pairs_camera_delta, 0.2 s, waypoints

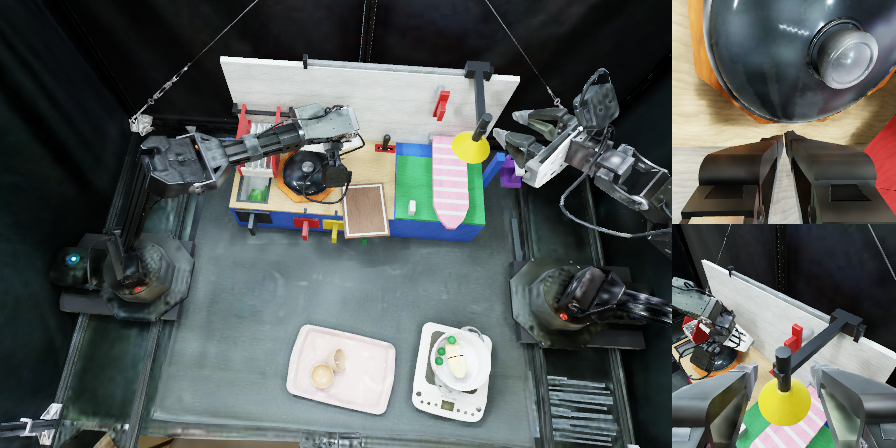R 283 -162 689, -63 -55 55, 76 -59 27, 40. L -53 -192 998, -35 3 94, -93 13 -35, 0. Camera 990, 1 -38 -93

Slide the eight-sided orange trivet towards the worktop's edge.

R: position x=-3 y=+0 z=+12 rotation rx=-0.6 ry=+1.9 rz=-0.2 grip=-1 | L: position x=-8 y=-13 z=+2 rotation rx=+0.7 ry=-0.4 rz=-1.0 grip=+1
